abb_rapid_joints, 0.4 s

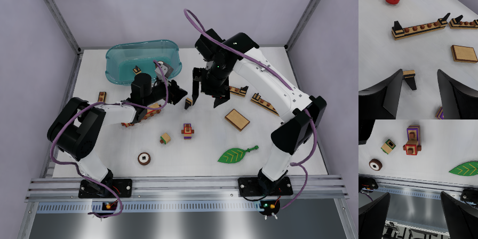R joints 37 102 109 -84 -5 41, 244 -69 238, 12 22 -97, -4 -97 -23, 73. L joints -30 97 44 41 24 -11, 367 11 146, 58 -79 -19, -74 -61 27, 52. Camera -165 17 872, 48 0 -88, -1 -100 -1
T_ROB_R: MoveAbsJ [37.1,101.6,109.3,-84.2,-5.5,41.2], vmax, fine, tool0;
T_ROB_R: g_MoveTo 73.0;
T_ROB_L: MoveAbsJ [-30.0,97.4,44.2,41.0,23.5,-11.1], vmax, fine, tool0;
T_ROB_L: g_MoveTo 51.7;

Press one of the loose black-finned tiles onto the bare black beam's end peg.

T_ROB_R: MoveAbsJ [36.4,101.4,109.4,-84.2,-6.4,39.4], vmax, fine, tool0;
T_ROB_R: g_MoveTo 74.1;
T_ROB_L: MoveAbsJ [-40.1,105.0,41.3,49.0,-1.2,-2.7], vmax, fine, tool0;
T_ROB_L: g_MoveTo 52.1;
